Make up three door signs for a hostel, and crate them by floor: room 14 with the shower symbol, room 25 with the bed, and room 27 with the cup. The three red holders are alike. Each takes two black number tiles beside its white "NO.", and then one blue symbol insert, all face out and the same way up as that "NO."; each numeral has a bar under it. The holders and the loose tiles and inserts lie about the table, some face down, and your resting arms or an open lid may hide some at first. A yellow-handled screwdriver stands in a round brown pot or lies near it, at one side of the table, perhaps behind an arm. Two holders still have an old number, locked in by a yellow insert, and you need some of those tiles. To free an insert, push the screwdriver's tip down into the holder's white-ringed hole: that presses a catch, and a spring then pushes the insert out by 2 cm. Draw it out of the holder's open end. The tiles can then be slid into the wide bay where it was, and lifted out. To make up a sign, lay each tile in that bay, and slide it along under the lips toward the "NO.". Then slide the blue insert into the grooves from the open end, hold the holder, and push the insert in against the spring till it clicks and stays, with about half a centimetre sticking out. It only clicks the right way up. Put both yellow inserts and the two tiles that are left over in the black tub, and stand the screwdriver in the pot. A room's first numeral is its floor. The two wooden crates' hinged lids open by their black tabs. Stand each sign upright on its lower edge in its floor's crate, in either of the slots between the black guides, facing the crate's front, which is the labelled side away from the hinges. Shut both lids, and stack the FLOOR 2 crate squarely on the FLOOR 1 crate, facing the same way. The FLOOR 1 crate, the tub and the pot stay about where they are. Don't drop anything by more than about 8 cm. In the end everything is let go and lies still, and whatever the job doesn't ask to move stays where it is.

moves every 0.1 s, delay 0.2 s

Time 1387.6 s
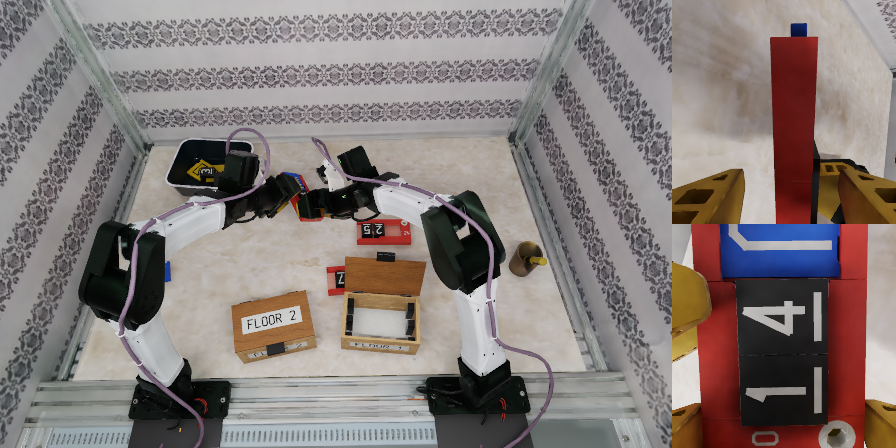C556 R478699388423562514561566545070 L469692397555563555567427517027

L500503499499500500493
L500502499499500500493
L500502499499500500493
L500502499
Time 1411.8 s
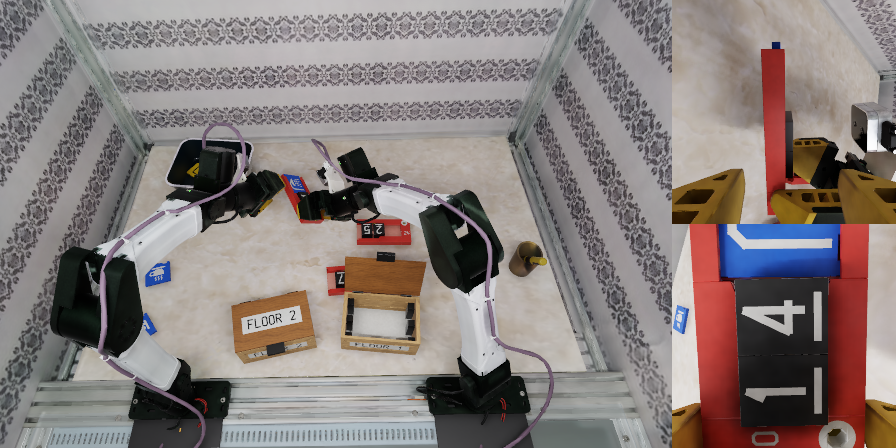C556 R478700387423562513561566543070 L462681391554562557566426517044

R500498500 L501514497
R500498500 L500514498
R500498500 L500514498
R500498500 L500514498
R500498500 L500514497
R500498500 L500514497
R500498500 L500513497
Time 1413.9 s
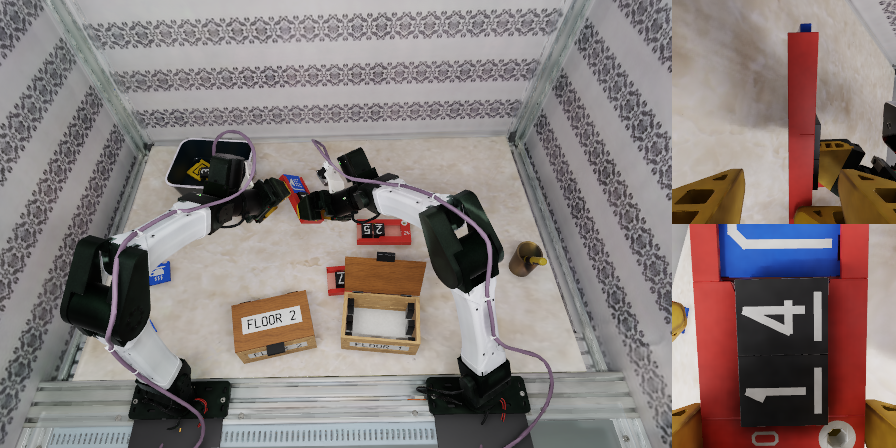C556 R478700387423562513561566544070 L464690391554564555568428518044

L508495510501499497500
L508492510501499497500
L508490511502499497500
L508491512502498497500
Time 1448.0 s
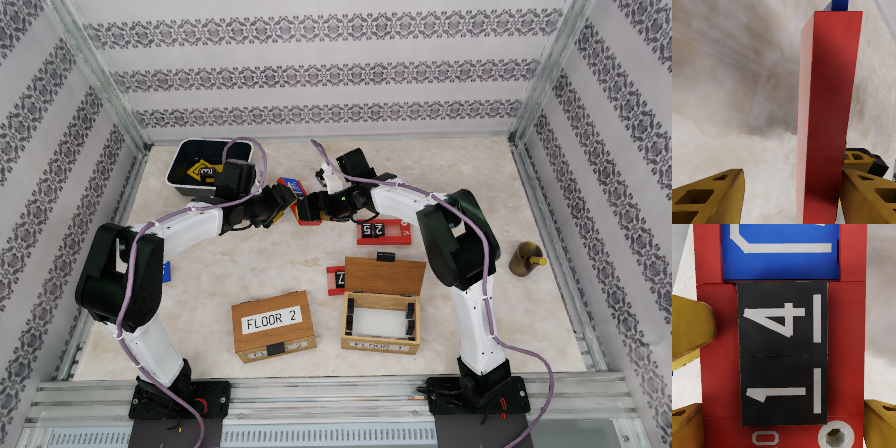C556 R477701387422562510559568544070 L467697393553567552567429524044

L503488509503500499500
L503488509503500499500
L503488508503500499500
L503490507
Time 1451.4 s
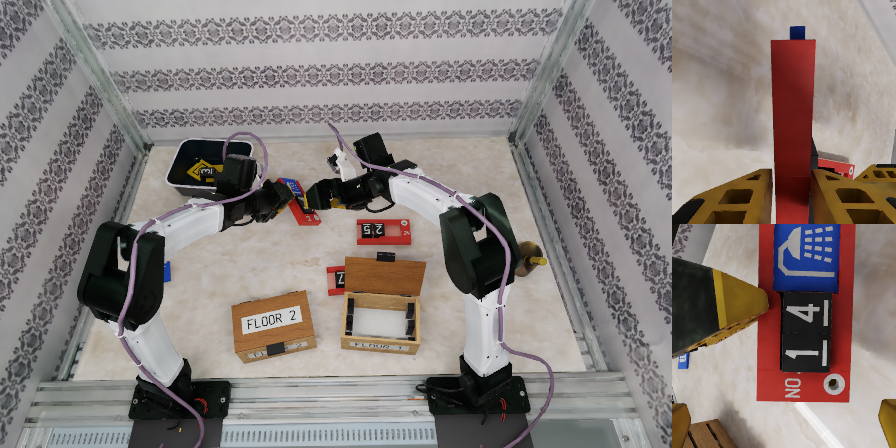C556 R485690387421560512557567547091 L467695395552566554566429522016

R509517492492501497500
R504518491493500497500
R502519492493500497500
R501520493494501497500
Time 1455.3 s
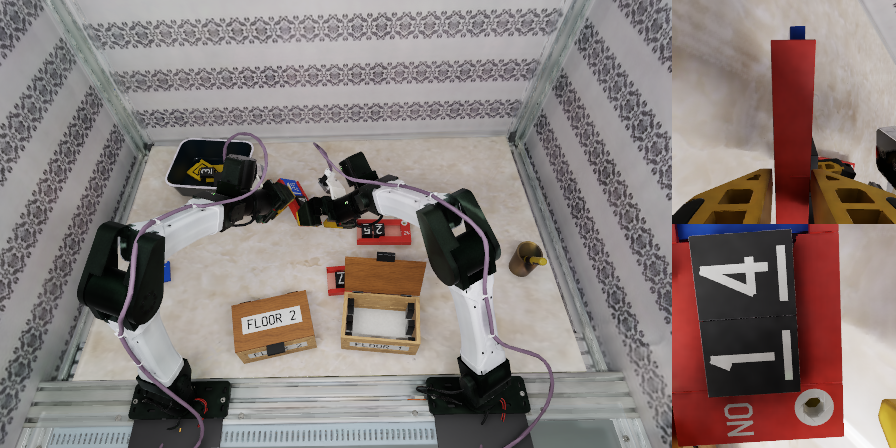C556 R479705384423564505560569539091 L467695395553565554566428522016

R491489508506500503500
R493489506505500502500
R496492504503500502500
R498494503
R500496502
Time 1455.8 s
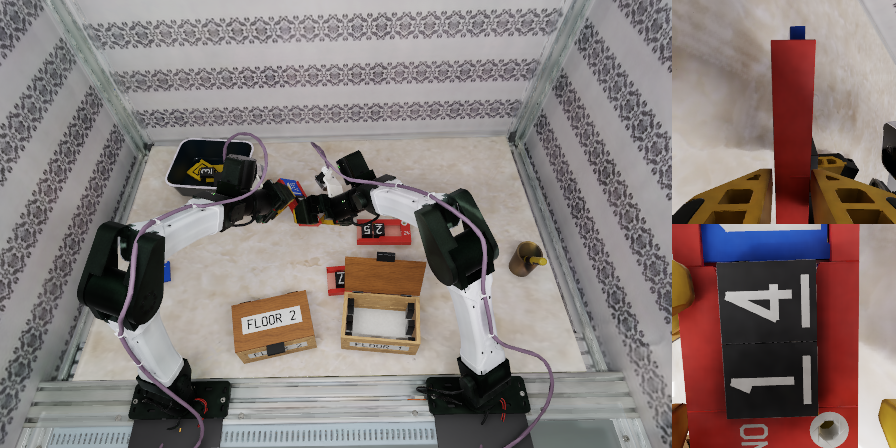C556 R477703386422562507559569543091 L467695395553565554566428522016

hold
hold
hold
R501499500500500500469
R501499499500500500469
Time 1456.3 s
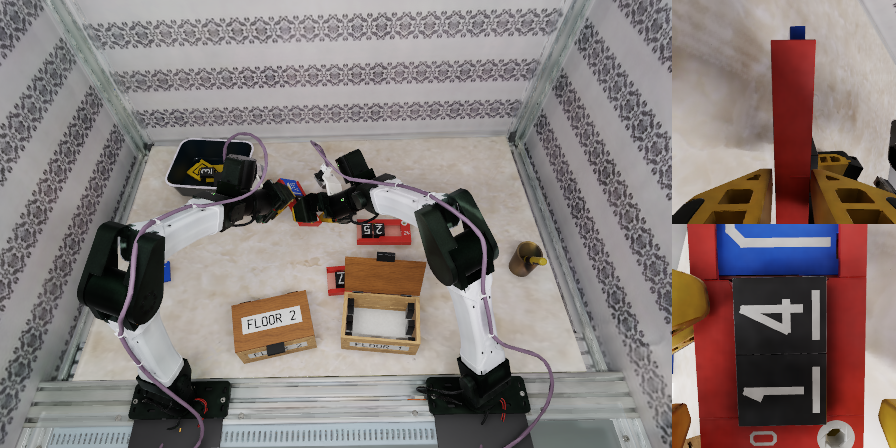C556 R477703386422562508558569543091 L467695395553565554566428522016

R501499499500500500484
R501500500500500499490
R501500500500500499490
R501500500500500500490
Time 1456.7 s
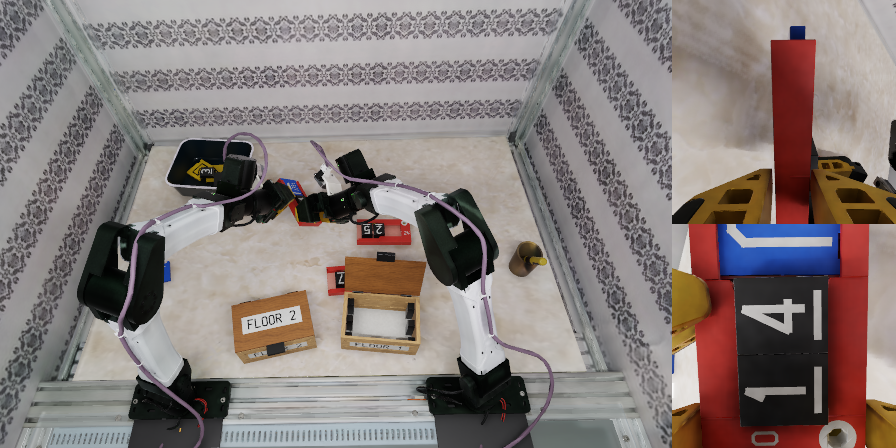C556 R477702386421561508558569543070 L467695395553565554566428522016

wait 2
L500500500500500500522
L500500500500500500522
L499501500499500500515
L499505498
L498507498497500501500
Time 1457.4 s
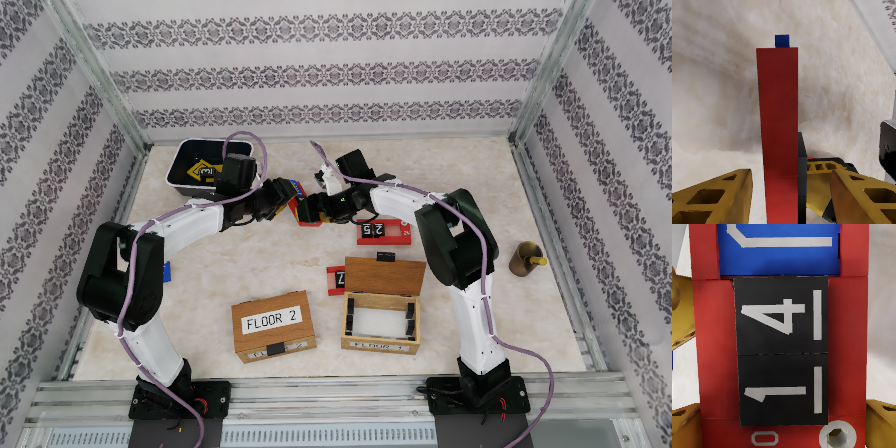C556 R477703386422562508559568543070 L468693396554563556565427520036

L498506498497500501500
L492504492496500502500
L486502486494500503500
L480493480495499503500
L477486477496500502500
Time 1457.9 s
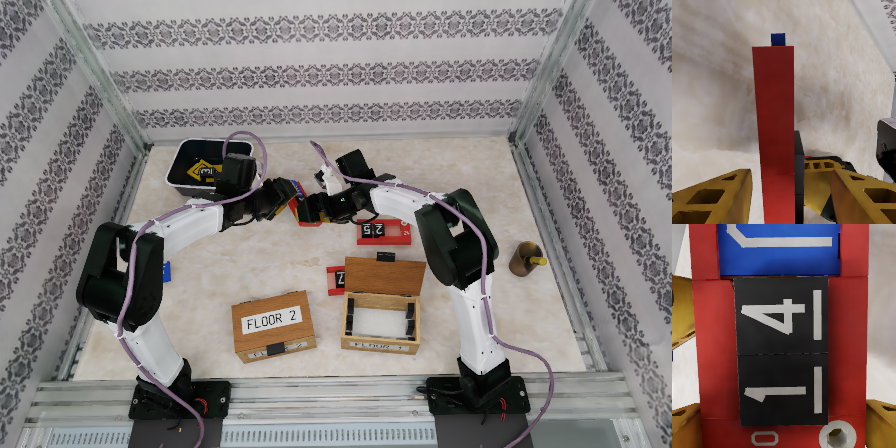C556 R477703386422562508559568543070 L467693395554565554566428521036

L475487478497499503500
L479497481496500503500
L483504485496500504508
L485508488497499504508
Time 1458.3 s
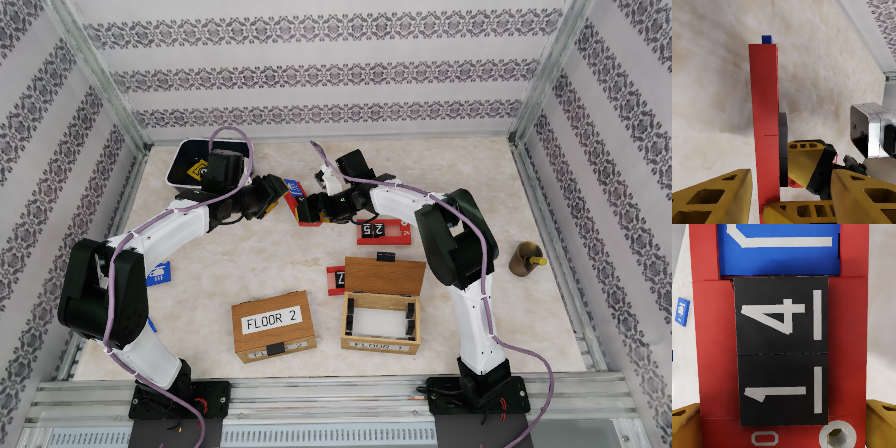C556 R477703386422562508559568543070 L463684391554563556564426521036

L486506491498498504500
L490508494499499503500
L494511497499499503500
L496516499498500503500
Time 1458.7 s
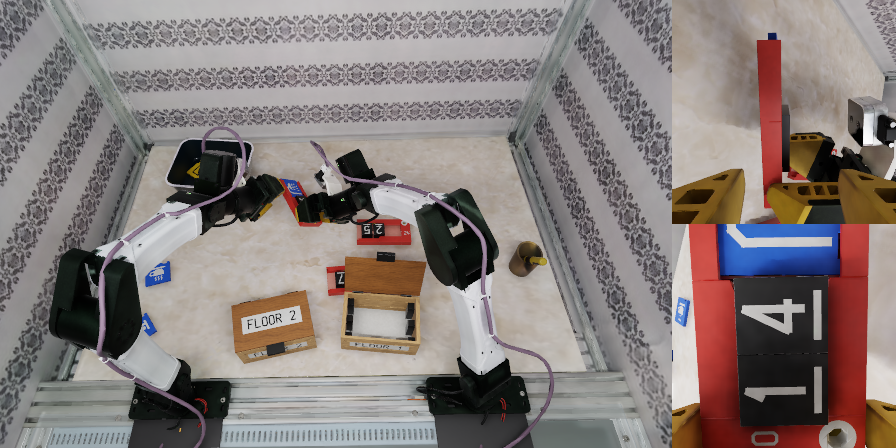C556 R477703386422562508559568543070 L461682388553563556564426521044

L498517501498500503500
L500517503499500503500
L500517503499500503500
L498517504498499503500
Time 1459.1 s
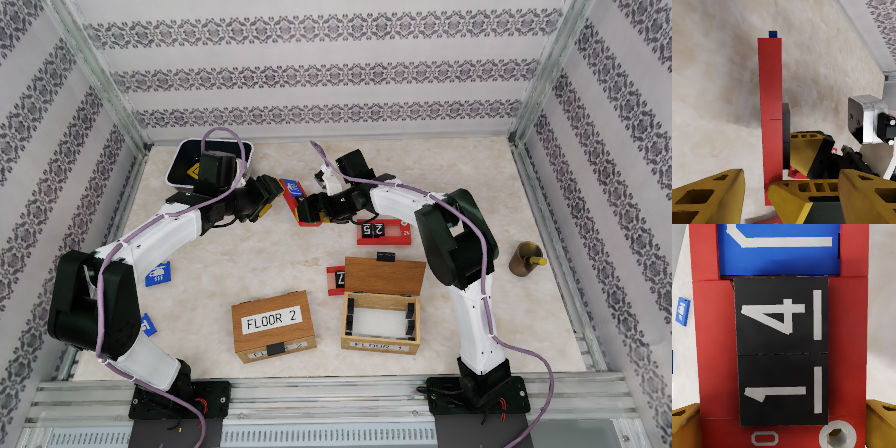C556 R477703386422562508559569543070 L461683388553563556564427522044

L498518503498499503500
L497518503498499503500
L498518502498499503500
L497518502498499503500
L497517501497499503500
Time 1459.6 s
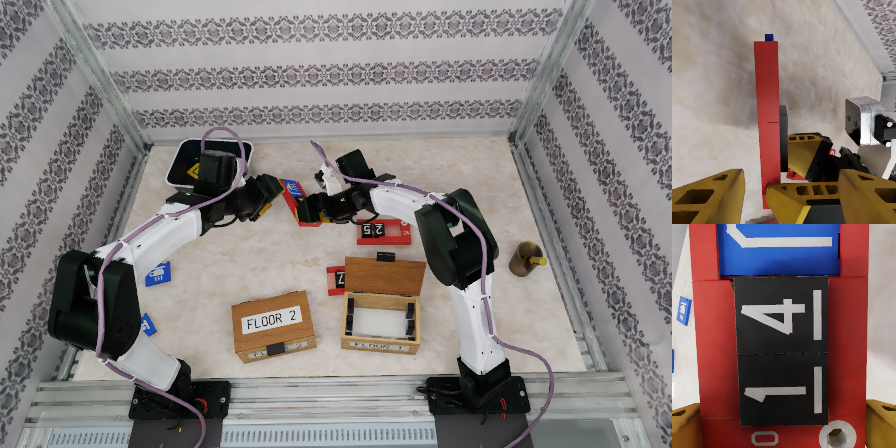C556 R477703386422562508558569543070 L461683389553563557564426521044

L497512501498500503500
L498505501
L498501501
hold
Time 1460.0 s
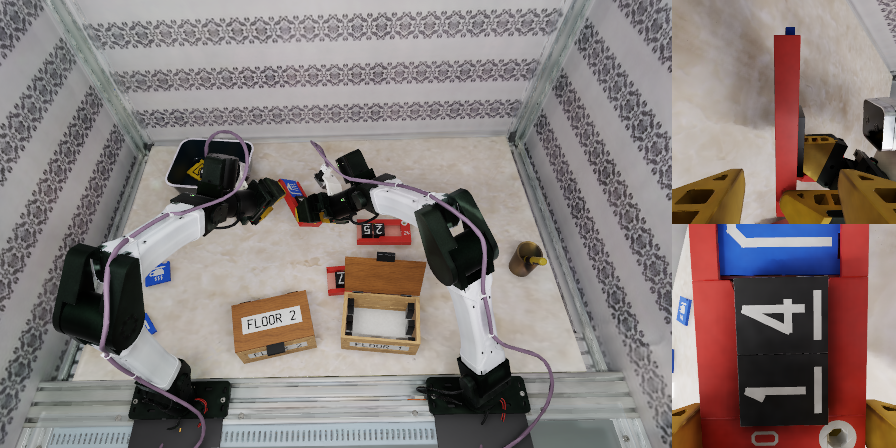C556 R477703386422562508558569543070 L461687389553565555565428523044

hold
hold
L504502505501500499500
L509506510
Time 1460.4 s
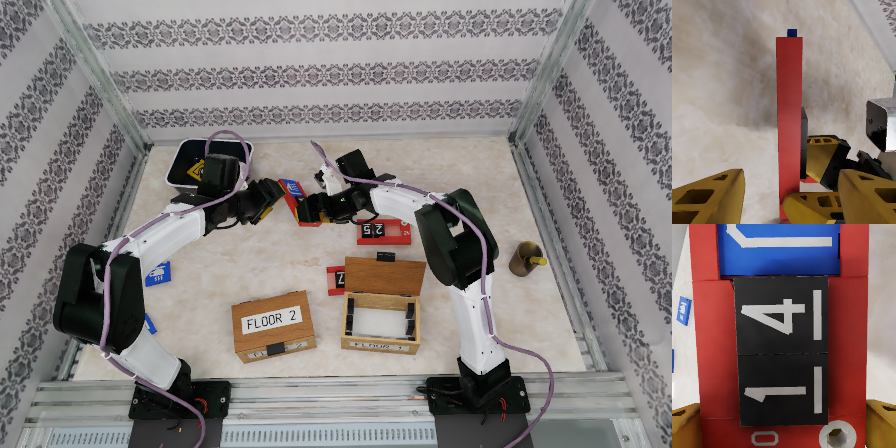C556 R477703386422562508558569543070 L461687389552565555566428522044

L512510512
L514510512
L513503512502500497500
L512498512502500497500
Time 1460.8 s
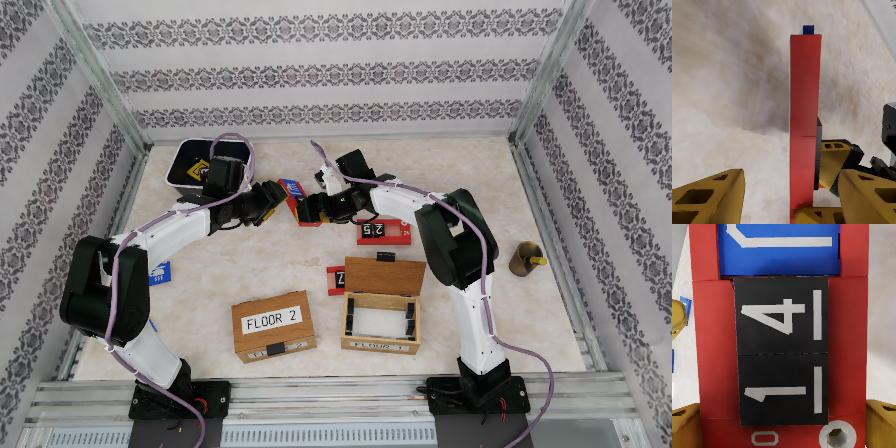C556 R477703386422562508558569543070 L463693390552567553567430523044

L509495511502499497500
L510494510502499497500
L510492511502499496500
L511492512502499497500
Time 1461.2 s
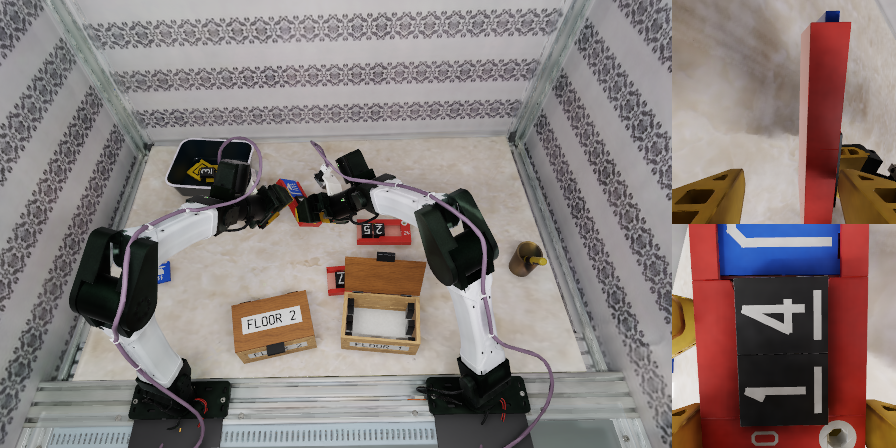C556 R477703386422562508558569543070 L464696391552568552568430523044

L511493512502499497500
L511493511502499497500
R497498498 L509493509502499497500
R496498497 L508493508501499497500
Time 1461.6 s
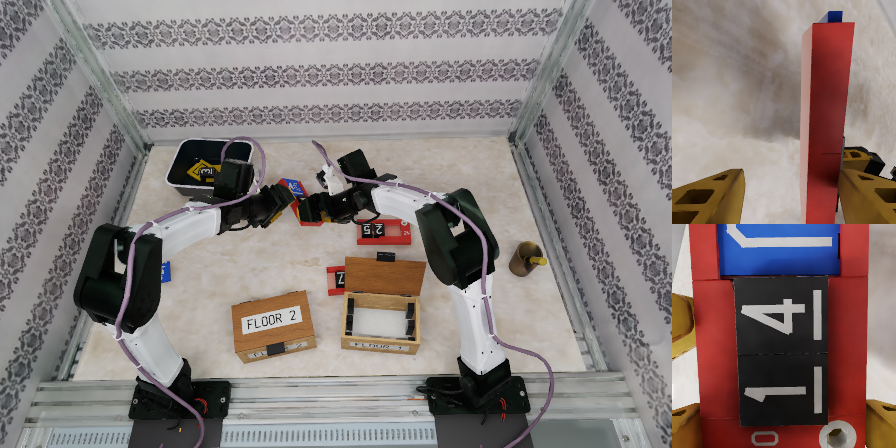C556 R478703387422562508559569543070 L465697392552568552568430523044

R496498497 L507492507501499497500
R496498497 L507492507501499497500
R496498497 L507492507501499497500
R496497497 L507492507501499497500
R496497497 L507493506501499497500
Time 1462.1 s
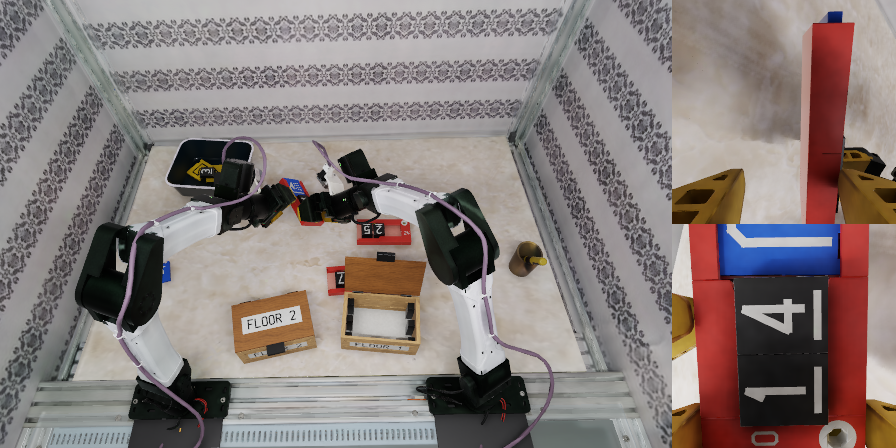C556 R478703387422562509560568542070 L465697393552567552568430523044

R497497497 L505493504
R501499502 L501495502
R506500507501503499490 L499496501
R507500508501503498490 L498497501
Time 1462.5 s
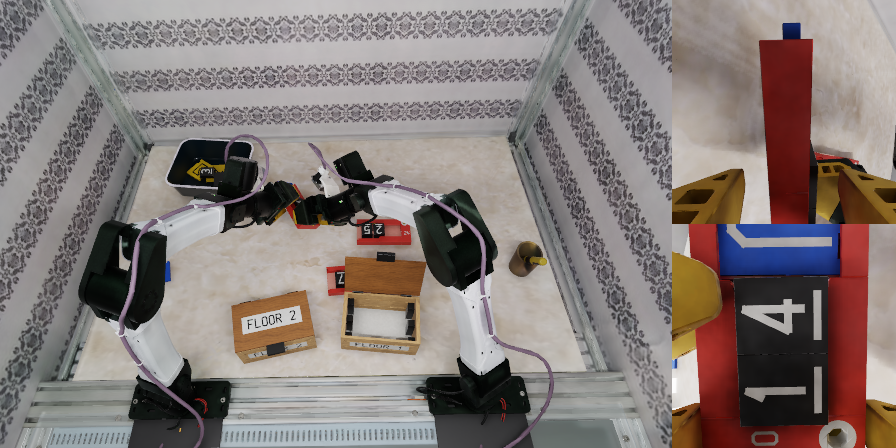C556 R475703384421561505557570544070 L468696394553566553566429523044

R506500507501503498490 L498497501
R505501506500503498490 L498497501
R505500506 L498498501
R505500505 L499498500
R503500504
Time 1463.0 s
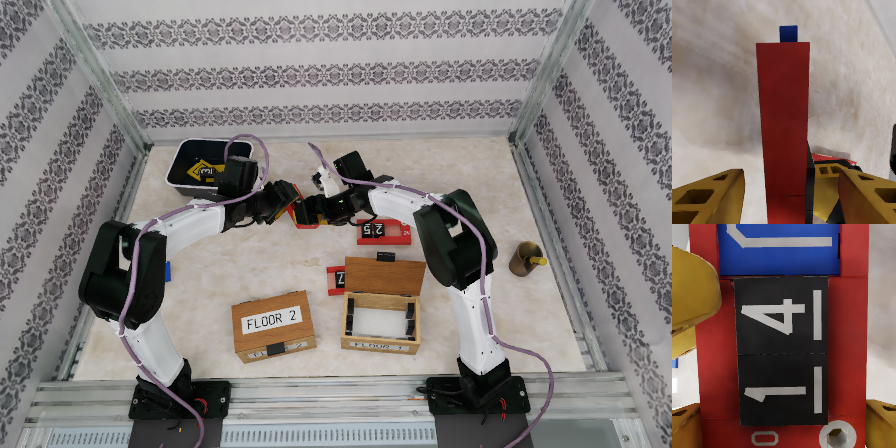C556 R476703385421561506557570544070 L468696395553566553566428523044

R501500502
hold
hold
hold
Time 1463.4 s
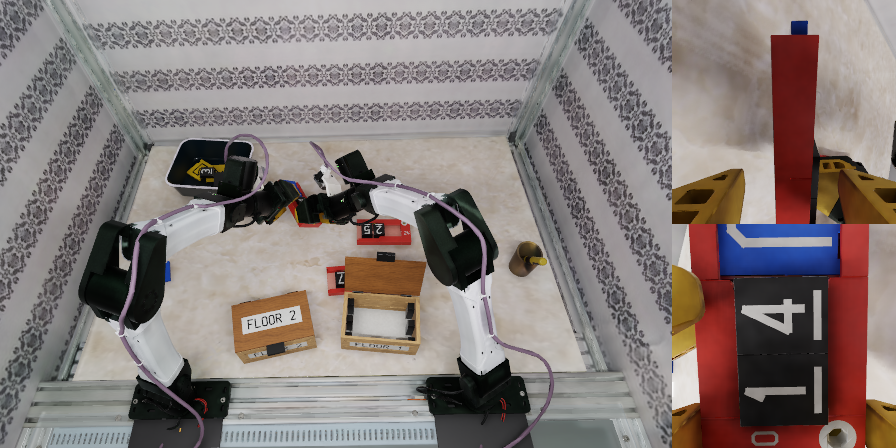C556 R477703386422562508558569543070 L468696395553566553566428523044

hold
hold
hold
hold
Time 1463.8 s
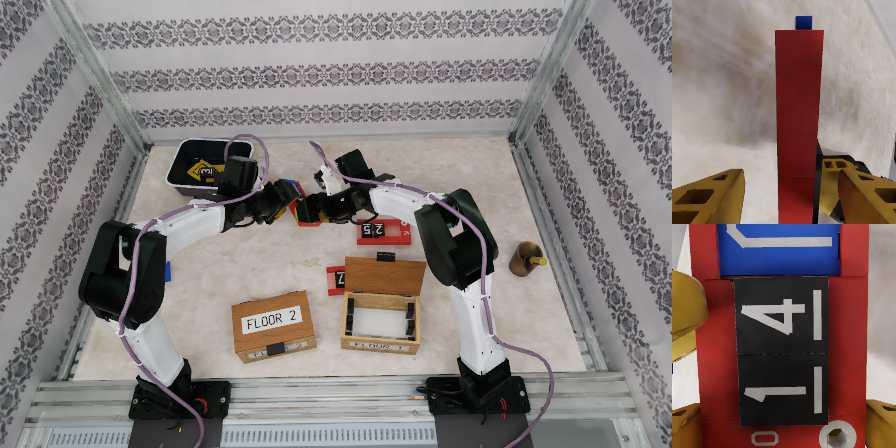C556 R477703386422562508559568543070 L468696395553566553566428523044

hold
hold
hold
L499499500501500500464
L500499500501500500464
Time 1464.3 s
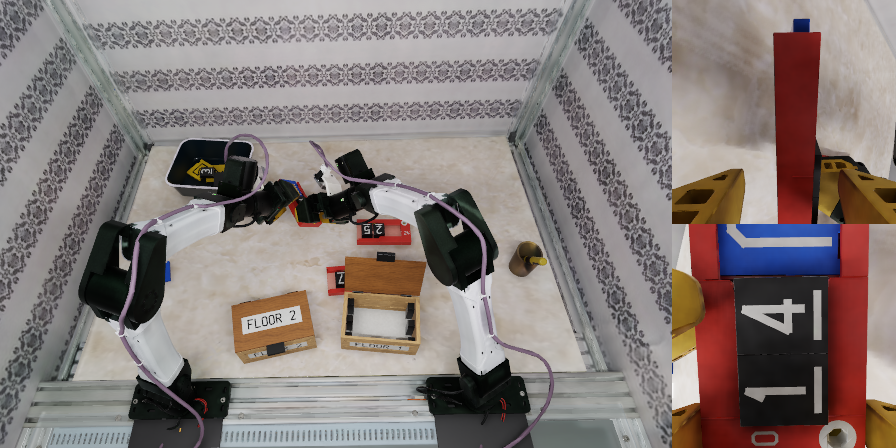C556 R477703386422562508559569543070 L468696395553566553566428523044

L500499499500500500481
L499500499500500500493
L499500500500500500493
L499500499500500500493
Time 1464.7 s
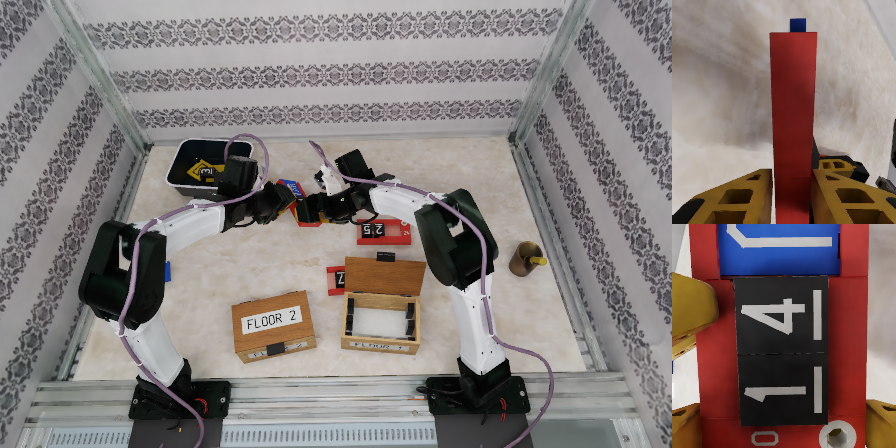C556 R477703386422562508559569543070 L468696395554566553566428523016

hold
hold
R500500500501499500522
R500500500501499500522
R501501499500499500515
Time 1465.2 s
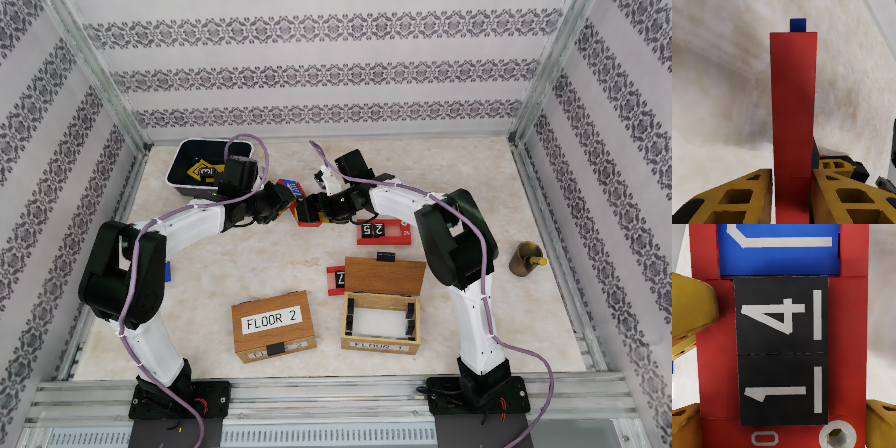C556 R477702386422562508559569543075 L468696395554566553566428523016

R501503498
R501503497
R501504497
R509501495
R518497492497498499500
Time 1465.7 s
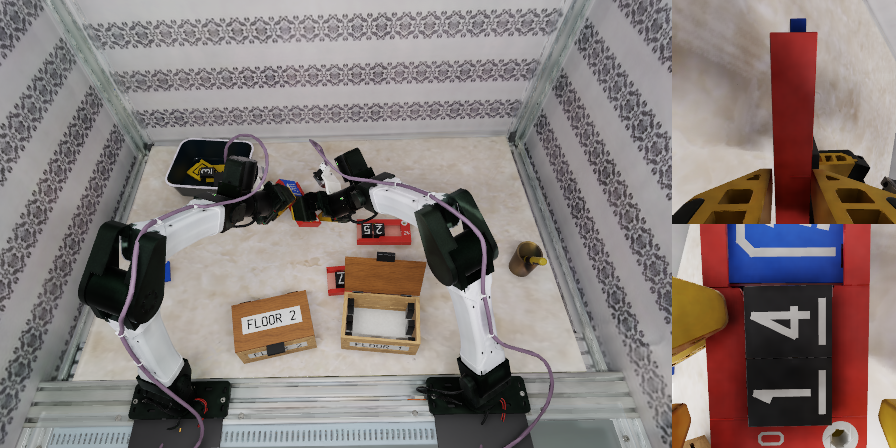C556 R476702387422562508558568544091 L467696395553566553566428523016

R527490491496499498500
R533486489495500498500
R532484486495500498500
R524491484495499498500
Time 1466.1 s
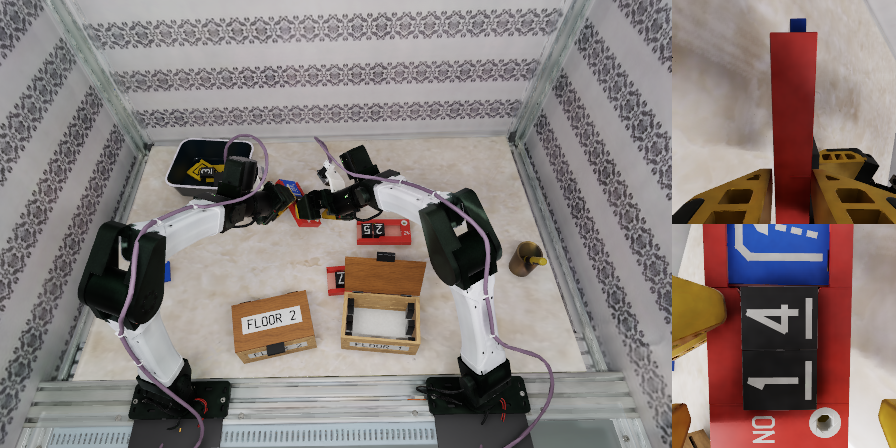C556 R481698388422562509558568544091 L467696394553566553566428523016

R518496485495499498500
R514501487494500498500
R513503489494501498500
R508505489494501498500
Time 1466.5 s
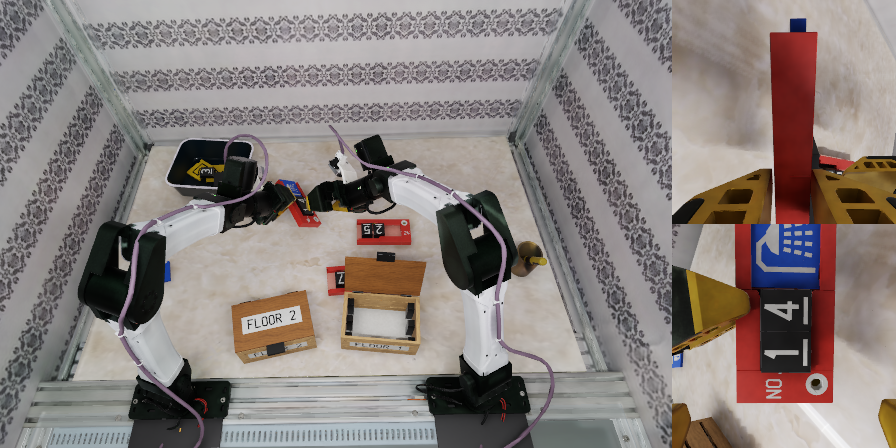C556 R486693388422561510558567545091 L467696394553566553566428523016

R503507489495500498500
R499509488495500498500
R498511489495500498500
R496512489495500498500
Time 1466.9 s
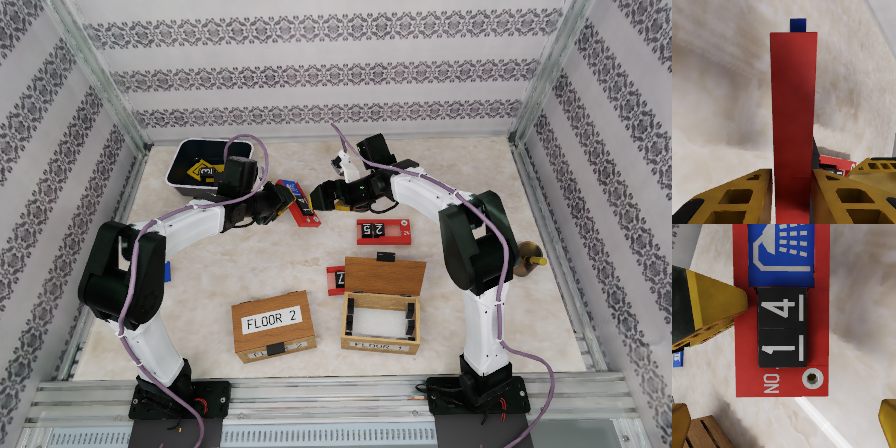C556 R487692388422561510559567545091 L467696394553566553566428523016

R495513489495500498500
R496513490495500498500
R498512491495500498500
R500513493495501498500
R500513493495501498500
R500513493495501498500
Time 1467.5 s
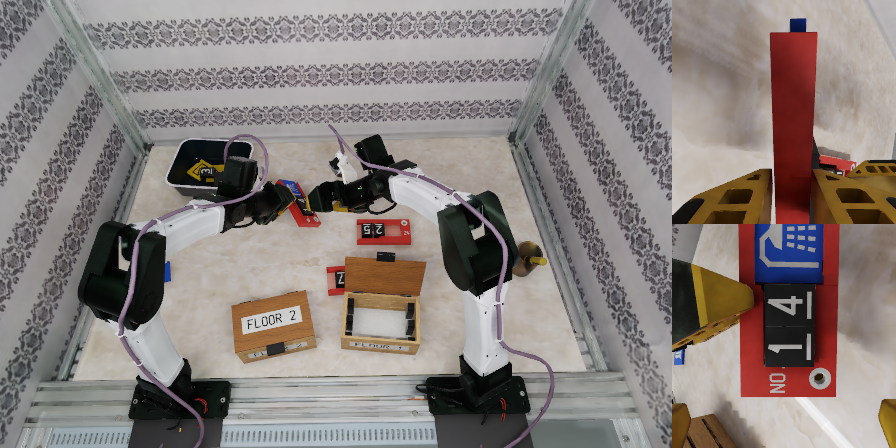C556 R486692387422561509558568545091 L467696394553566553566428523016

R500512493495501498500
R500510495496501498500
R500507497
R501506499
R502506500
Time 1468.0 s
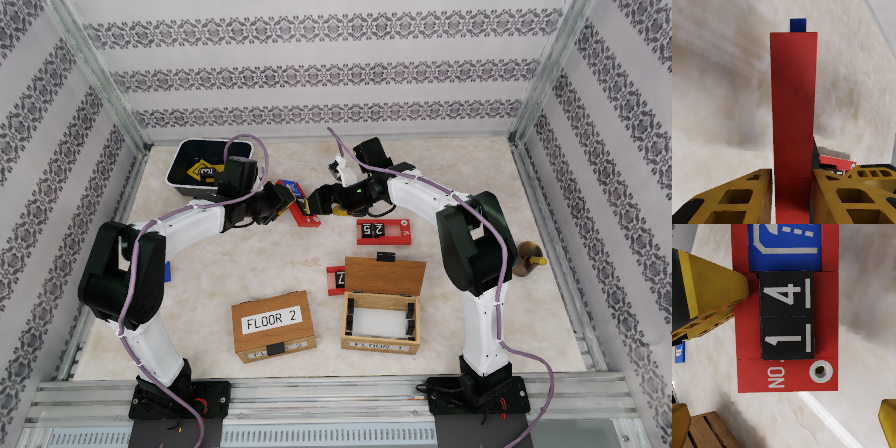C556 R486694385422562508559569543091 L467696394553566553566428523016

R502505500
R502504500
R501504500
R501503500
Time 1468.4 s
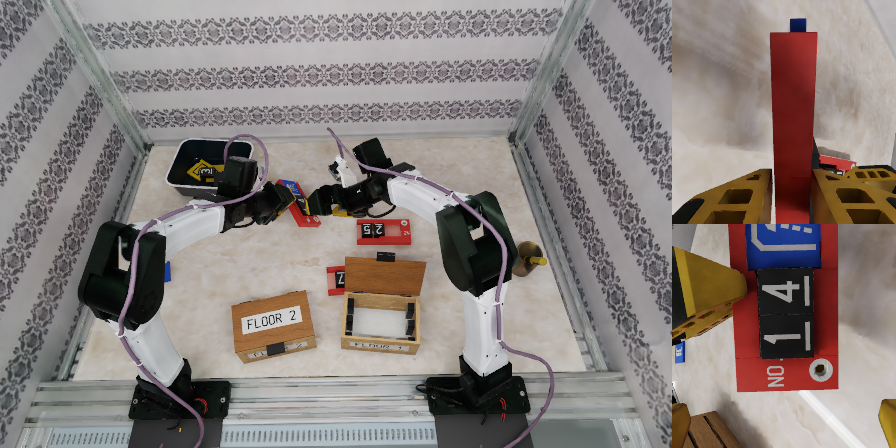C556 R486694385422562508559569542091 L467696394553566553566428523016

R501503500
R501503500
R500503500
R500502500
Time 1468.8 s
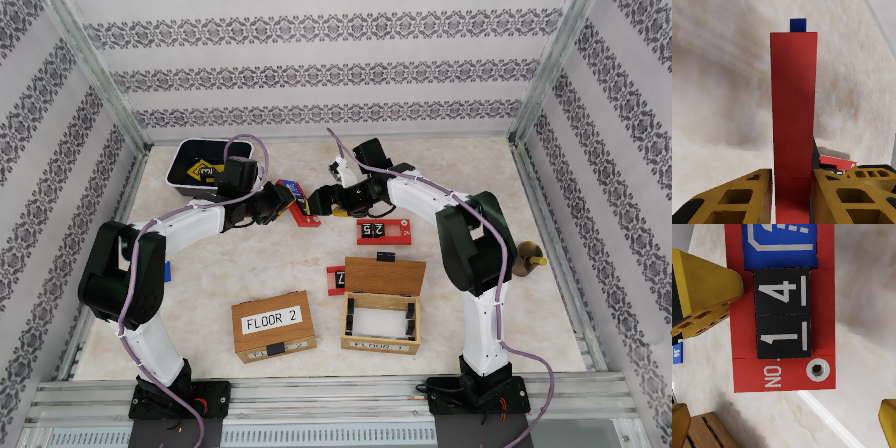C556 R486695385423563508560568542091 L467696394553566553566428523016

R500502500
R500502500
hold
hold
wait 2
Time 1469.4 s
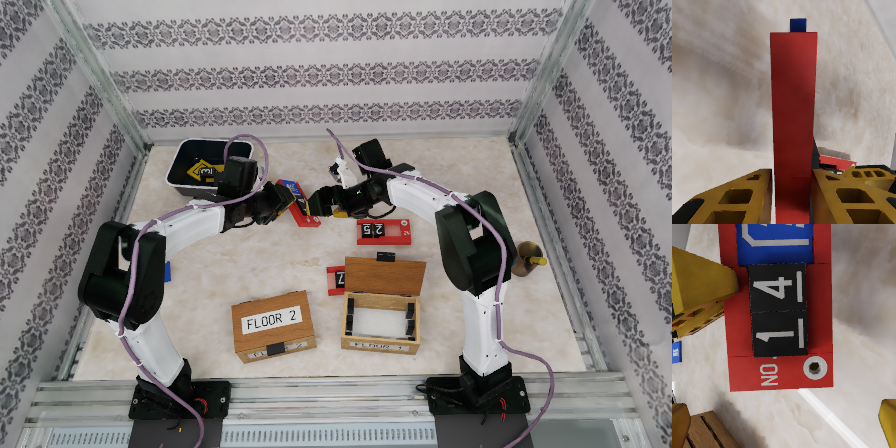C556 R486695385423563507560568541091 L467696394553566553566428523016

hold
R493502503502500502500
R486504506503500503500
R481508506503500503500
R480509506503500502500
R482505506504500502500
R485501508504500503500
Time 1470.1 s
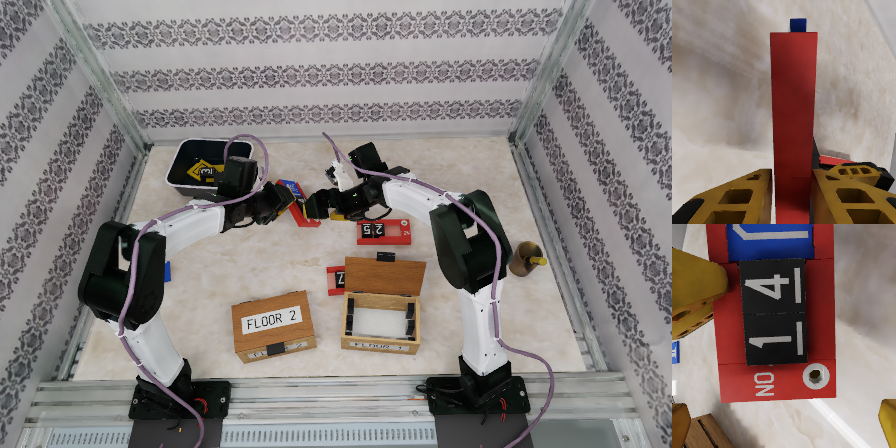C556 R483699384423563506560569541091 L467696394553566553566428523016

R489496510505501503500
R489495510505501503500
R489494509505501503500
R487495508505500503500
